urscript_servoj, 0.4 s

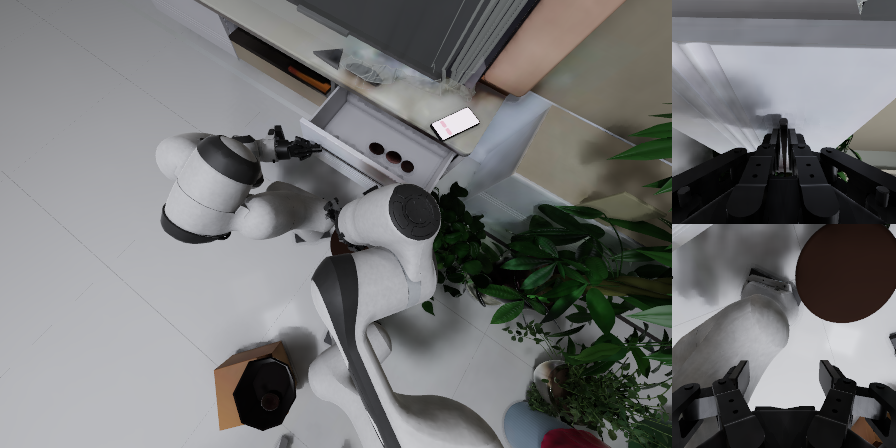R joints -34 -49 -24 -136 -5 103 25, 79 110 284, -21 23 -95, 23 -93 -28, 62. L joints -35 26 -107 -162 -42 90 8, 127 475 101, 96 -26 -3, 3 2 100, 8. Camera 33 -1 825, 9 22 -97, 94 -33 1
servoj([-0.5849, -0.8468, -0.4146, -2.3785, -0.0788, 1.7961, 0.4333]) # right
rq_move(68) # right
servoj([-0.6152, 0.4521, -1.8743, -2.8228, -0.7397, 1.5795, 0.1368]) # left
rq_move(232) # left

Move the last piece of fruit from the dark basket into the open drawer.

servoj([-0.3843, -1.1769, -0.3506, -2.6524, -0.0339, 1.6536, 0.1412]) # right
servoj([-0.6202, 0.4482, -1.8683, -2.8251, -0.7281, 1.5692, 0.1429]) # left
rq_move(255) # left
